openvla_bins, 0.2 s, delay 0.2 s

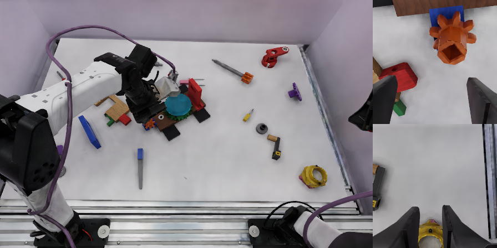R 438 -17 538, 3 -31 95, 100 7 -1, 18. L -146 -36 707, 18 30 94, 44 83 -35, 56. Camera 704, 3 -46 -89

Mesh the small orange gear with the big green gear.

128 128 128 128 128 128 56 128 128 128 127 128 128 164
